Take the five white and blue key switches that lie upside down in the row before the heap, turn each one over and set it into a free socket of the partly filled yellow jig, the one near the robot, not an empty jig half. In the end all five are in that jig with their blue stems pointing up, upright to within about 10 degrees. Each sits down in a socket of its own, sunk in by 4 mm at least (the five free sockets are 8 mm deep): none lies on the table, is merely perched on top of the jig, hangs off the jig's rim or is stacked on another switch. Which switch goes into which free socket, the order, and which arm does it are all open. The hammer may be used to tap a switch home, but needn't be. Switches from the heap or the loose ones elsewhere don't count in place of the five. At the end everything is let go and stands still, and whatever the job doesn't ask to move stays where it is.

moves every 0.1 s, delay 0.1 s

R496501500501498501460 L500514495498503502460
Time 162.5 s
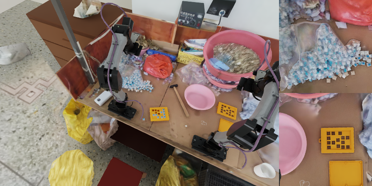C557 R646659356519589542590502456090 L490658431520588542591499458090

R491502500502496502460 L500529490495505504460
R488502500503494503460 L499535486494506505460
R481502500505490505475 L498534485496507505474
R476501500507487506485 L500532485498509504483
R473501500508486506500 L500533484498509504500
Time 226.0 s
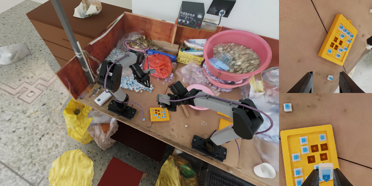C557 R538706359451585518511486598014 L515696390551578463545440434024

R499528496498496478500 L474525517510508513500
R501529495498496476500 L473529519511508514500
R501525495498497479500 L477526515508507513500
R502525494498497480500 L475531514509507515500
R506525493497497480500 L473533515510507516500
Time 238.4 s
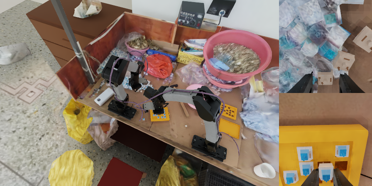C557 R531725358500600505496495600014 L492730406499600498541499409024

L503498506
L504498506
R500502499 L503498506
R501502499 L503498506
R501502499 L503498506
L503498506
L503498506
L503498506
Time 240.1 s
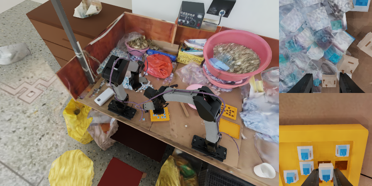C557 R531725358500600505495495600014 L493729408500600500542500409024

R500505500
R500505500
R500505500
R500505499
R500505499
R500505499
R500505500
R500505500
R500505500
R500505499
R500505499
R500505499
R500505500
R500505500
R500505500
R500504500
R500503500
R500503500
R500503500
R500503499
R500503499
R500503500
R500503500
R500503500
R500503500
R500502500
R500500499
R499497499501500500500
R501497501
R502498504500502500500
R502498504
R501498503
R500498502
R500498501501500500500
R499498500
R499498499
R499498500
R500498501
R500498501
R500498501
R500498501
R500498501
R500498501
R500498501
R500498501
R500498501
R500498501
R500498501
R500498501
R500498501
R500498501
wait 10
R500500500
R500501499
hold
R500502500499500500500
hold
hold
R499502499
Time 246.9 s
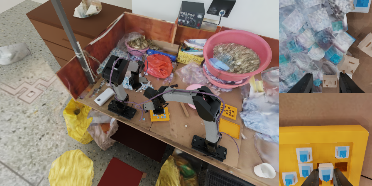C557 R531726358500600505496495600014 L493729408500600500542500409024

R500503498
R500503498
R501503498
R501503499
R501503499
R501503498
R501503498
R501503498
R501503499
R501503499
R501503498
R501503498
R501503498
R501503499
R501503499
R501503499
R501503499
R501503499
R501503499
R501503499
R501503499
R501503499
R501500499
R501497499
R501494499
R500492500
R502492500502500503500
R503492500505500506500
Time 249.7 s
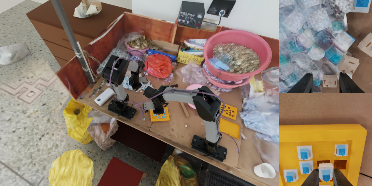C557 R531725358501600505496495600014 L493729408500600500542500409024

R504492500505500507500
R501491502506499508500
R496492506505499507500
R497495505504499505500
R497497505503499503500
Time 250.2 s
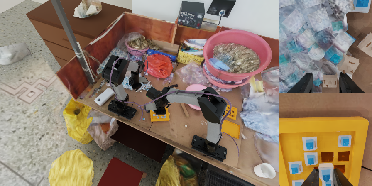C557 R532723357496600508496492600014 L493729408500600500542500409024

R498497503502499503500
R499497503502500502500
R499497503502500502500
R500497503
R499497502502500502500
R499497502502500502500
R499497502502500502500
R499497502
R499497502502500502500
R499497502
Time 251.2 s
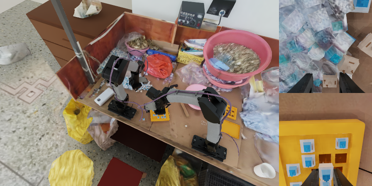C557 R532723357495599509496491599014 L493729408500600500542500409024

R499497502
R500498501
R500498501
R500498501
R500498501
R500498501
R500498501
R500498501
R500498501
R500498501
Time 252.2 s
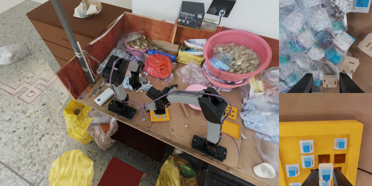C557 R532723358494599510496490599014 L493729408500600500542500409024

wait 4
R500503501499500499500
R500505502498500497500
R500507502497500496500
R499509501496500495500
R500512499495500494500
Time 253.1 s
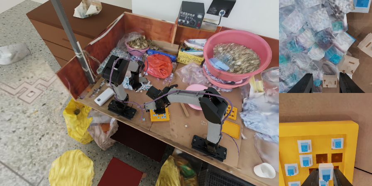C557 R531722358493599510496489599014 L493729408500600500542500409024

R501514497495500494500
R502512496496500495500
R502509497496500496500
R501508497497500496500
R501508497497500496500
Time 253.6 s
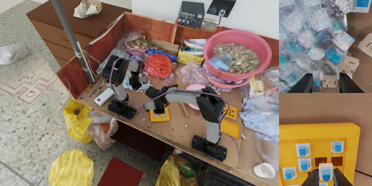C557 R531723358496600509496491600014 L493729408500600500542500409024

R501508498497500496500
R501508498497500496500
R501508498497500497500
R501509497497500497500
R501509497497500497500
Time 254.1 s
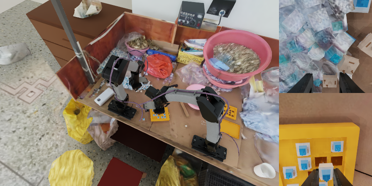C557 R531723358496600508496492600014 L493729408500600500542500409024

R501509497497500497500
R501509498497500497500
R501509497497500497500
R501507498498500497500
R501505498498500497500
R501504498
R500505498
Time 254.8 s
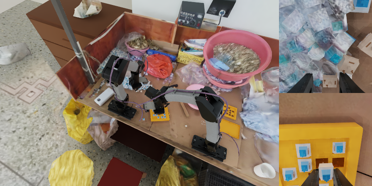C557 R531724358497600507496492600014 L493729408500600500542500409024

R500505498
R500505498
R500505498
R500505498
R500505498
R501505498
R501503498
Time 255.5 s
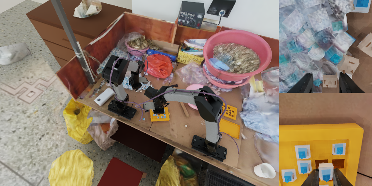C557 R531725358499600506496493600014 L493729408500600500542500409024

hold
hold
hold
hold
R499500499
hold
hold
hold
hold
hold
hold
hold
hold
R499499499500499501500
R498500499
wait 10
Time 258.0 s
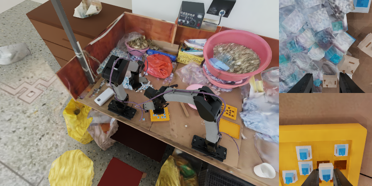C557 R531725358499600506496494600014 L493729408500600500542500409024

hold
hold
hold
hold
R501499498
R501499498
R501500498
R501499498
R501499499
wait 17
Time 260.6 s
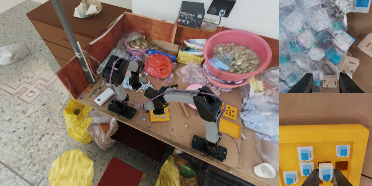C557 R531725358499600506495494600014 L493729408500600500542500409024

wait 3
R501503499500500499500
R502505499
R501505499499500498500
R500505500
R498504501
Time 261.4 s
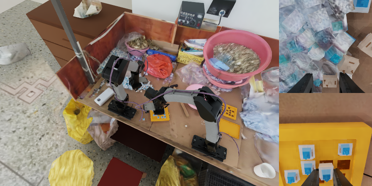C557 R531726357500600506495494600013 L493729408500600500542500409024

R499504501
R498504501
R498504501
R498504501
R498504501
R498504501
R498504501
R499504501
R501505499
R502503499
R502503499
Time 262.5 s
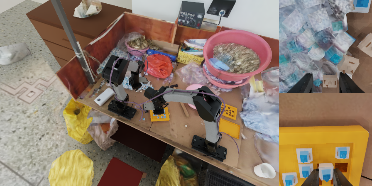C557 R531726358500600506495494600013 L493729408500600500542500409024

R502503499
R502503499
R502503499
R502503499
R502503499
R502503499
R502503499
R502503499
R502503499
R502503499
R502503499
R502503499
R502503499
R502499499
R502495499
R502493499
R502491499
R501490501503500503500
R501489503506500508500
R501488504508500509500
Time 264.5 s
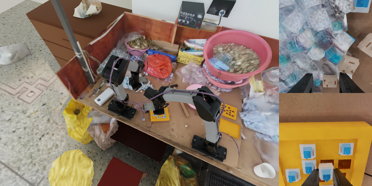C557 R532726357501600505495495600013 L493729408500600500542500409024

R501487505508500510500
R497487507507500508500
R495487508506500507500
R494487508505500506500
R495487508505500506500
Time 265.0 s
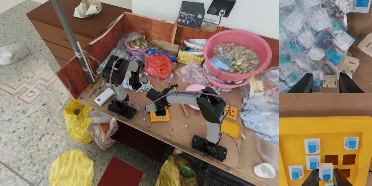C557 R533726356497600508496492600013 L493729408500600500542500409024

R496487507504500505500
R497487507504500505500
R497487507504500505500
R497487507504500505500
R497487507504500505500
R497487506504500505500
R497487506504500505500
R496488505504499504500
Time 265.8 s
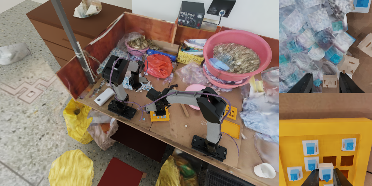C557 R533725356496600509496491600013 L493729408500600500542500409024

R497490505503499504500
R497490504503500503500
R498491505503500503500
R497491504503500503500
R498491505503500503500
R498491505503500503500
R498490505503500504500
R497491504503500504500
R497491504503500503500
R498490504503500503500
R498490505503500503500
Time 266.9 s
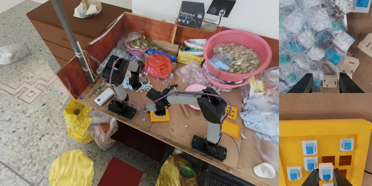C557 R532725357495599509495491599013 L493729408500600500542500409024

R498490505503500503500
R498490504503500503500
R497492505503500502500
R496495506503501501500
R496496506502501500500
R495498505501501498500
R496500505
R498502502499501497500
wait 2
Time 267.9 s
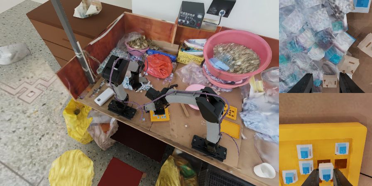C557 R531725358497600509495491599013 L493729408500600500542500409024

R498498501
R498498501
R498499502
hold
hold
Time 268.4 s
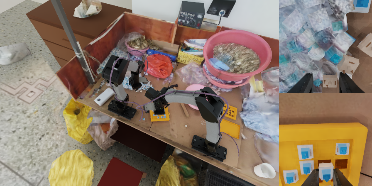C557 R531725358497600508496491600013 L493729408500600500542500409024

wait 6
R500500499
R499500499
hold
hold
hold
hold
hold
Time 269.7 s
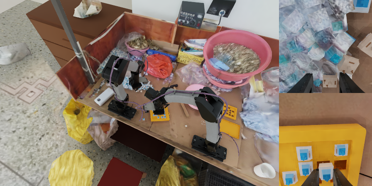C557 R531725358498600509496491600013 L493729408500600500542500409024

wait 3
R501502499
R501504499500500499500
R501505499
R501505499
R500503500
R500503500
R500503500
R500503500
R500503500
R500503500
R500502500
R500502500
R500502500
R500502500
R500502500
R500502500
R500502500
R500502500
R500502500
R501502500
hold
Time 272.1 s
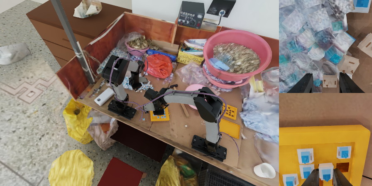C557 R531726358499600509496491600013 L493729408500600500542500409024

hold
R501498500
R501495500500499501500
R502495502500500501500
R502496504
R502496504
R501496502
R500496501
R500496500
R499496500
R499496500
R500496500
R500496501
R500496501
R500496501
R500496501
R500496501
R500496501
R500496501
R500496501
R500496501
R500496500
R500496500
R500496500
R501496501
R501496500
R500496500
R500496500
R500496500
R500496500
R500496500
R500496500
R500497500
R500497500
R500497500
R500498500
R501498499
R501498499
R501498499
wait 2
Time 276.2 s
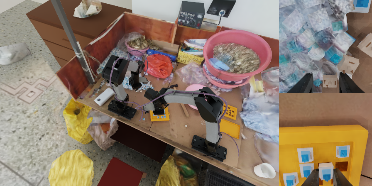C557 R531725358498600509496490599013 L493729408500600500542500409024

hold
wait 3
R501502500
R502504500
R501504500499500499500
R500504501
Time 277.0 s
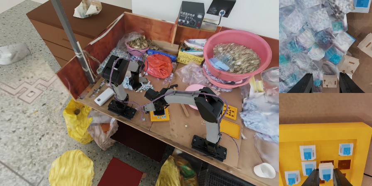C557 R531726357499600509495491599013 L493729408500600500542500409024

R500504501
R500504501
R500504501
R500504501
R500504501
R500504501
R500503501
R500503501
R500503501
R500503501
R500503501
R500503501
R500503501
R500503501
R500503500
R500503500
R500503500
R500503500
R499500501
R498498501501500501500
R498498501
R499498501
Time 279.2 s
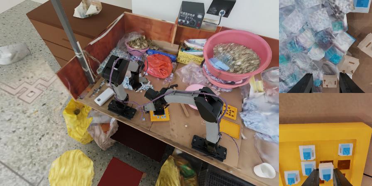C557 R531726357499600508495492600013 L493729408500600500542500409024

R499498501
R499498501
R498497501
R498497502
R498497502
R498497502
R498497502
R498497501
R498497501
R498497501
R498497501
R498497501
R499497500
R500497499
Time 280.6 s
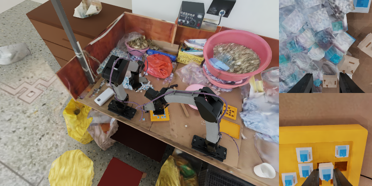C557 R531726358498600509496491599013 L493729408500600500542500409024

R500497499
R500498499
R500498499
R500498499
R500497498
R500498498
R500498498
R500498498
R500498498
R500498498
R500498498
R500498498
R501498499
R501498499
R501498499
R501498499
R501498499
R501498499
R501498499
R501498499
R501498500
R500498500
R500498500
R500498500
R500498500
R500498500
R500498500
R500498500
R500498500
R500498500
R500498500
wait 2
R499498500
R498498501
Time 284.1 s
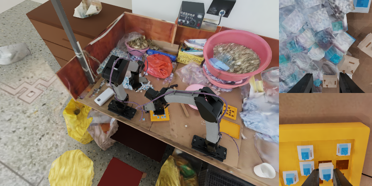C557 R531726358499600509496491600013 L493729408500600500542500409024

R498498501
hold
R499499501
R499499501
R498499501
R498499501
R499500501
R499500502
R499500502
R498500501
R498500501
R498500501
R499500502
R498500501
R498500501
R498500501
R499500502
R499500502
R498500501
R498500501
R498500501
hold
R498500501
R498500501
hold
R499500502
R498499501
R498498501
R498498500
R498498501
R498498501
R498498501
R498498501
R498498501
R499498501
R499499501
hold
hold
hold
hold
R499499500
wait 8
R500501499
R500502499
R500504499499499499500
R501506498
R501507498
R502508498499499498500
R502508498
R502508498
R502508498
R502508497
R502508497
R502508497
R502508497
R502508497
R502508498
R503508498
R503508498
R503508498
R503508498
R503508498
R503507498
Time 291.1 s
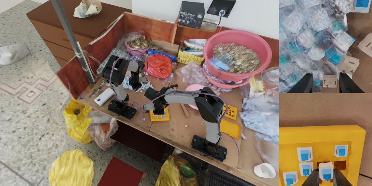C557 R530725358498600509496490599013 L493729408500600500542500409024

R503506498
R503505498
R503505499
R502504499
R503504499
R502504499
R502504499
R502504499
R502504499
R502504499
R502498499
R502492499
R502489499503500505500
R502486499508500511500
R501486499508500511500
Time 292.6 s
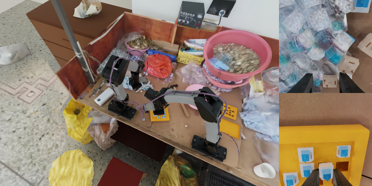C557 R531726357498600509496491599013 L493729408500600500542500409024

R496482504507500510500
R490483508506500508500
R492488506504500505500
R496488504503500504500
R497489503503500503500
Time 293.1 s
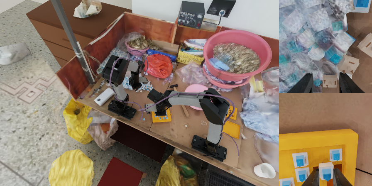C557 R532725357492599514496486599013 L493729408500600500542500409024

R497489503503500503500
R497489502502500503500
R497489502502500503500
R497489502502500503500
R497489502502500503500
R497489502502500503500
R497489502502500503500
R497489502502500503500
R498490502502500503500
R499494501
hold
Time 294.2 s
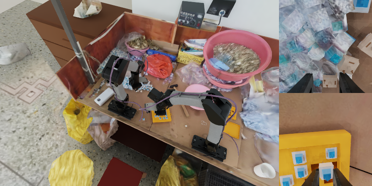C557 R531722357489598516497484599013 L493729408500600500542500409024

hold
R501502500
R501502500
R501502500
R501502500
R501502500
R501502500
R501502500
R501502500
hold
R501504500498500497500
R501507500496500494500
R500508501495500493500
R499510501494501492500
R502511498494501492500
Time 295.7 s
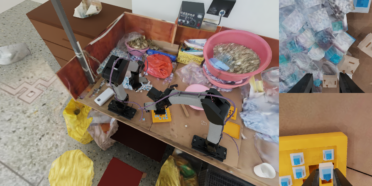C557 R530722358490598515496485599013 L493729408500600500542500409024

R504511497495501493500
R505509497496501494500
R504507498497501495500
R502506499497501496500
R502505499497501497500
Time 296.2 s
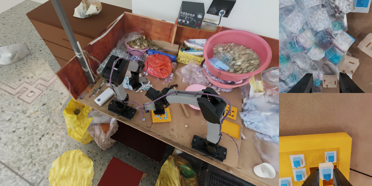C557 R531723358495599512496488599013 L493729408500600500542500409024

R502506498497501497500
R502506498498501497500
R502506499498501497500
R502506499498501497500
R502506499498501497500
R502506499498501497500
R502506499498501497500
R502506498498501497500
R502506498497501497500
R502506499498500497500
R501504499
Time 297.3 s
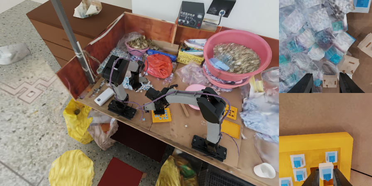C557 R531724358496599511495489599013 L493729408500600500542500409024

R501504499
R500503499
R501504499
R500503499
R500504499
R500504499
R501504499
R501504499
R501504499
R501504499
R499497500500501500500
R497489501501501502500
R497489502
R497490502
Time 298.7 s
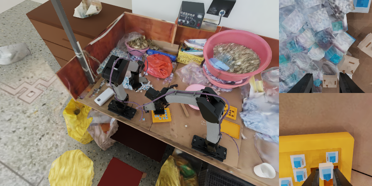C557 R531724358497599510495490599013 L493729408500600500542500409024

R498490501
R498491501
R500491500503500503500
R503491499504500504500
R505492499505500505500
R506491499506500505500
R504492501507500506500
